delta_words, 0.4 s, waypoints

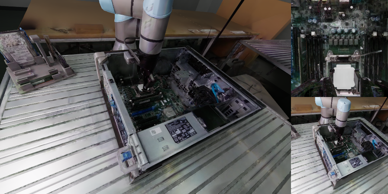R 45 358 382, 0 100 0, -42 0 91, 40. Camera 409, 12 74 66, 99 -15 0

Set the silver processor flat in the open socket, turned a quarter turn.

R down 3 tipaway 0 close 39
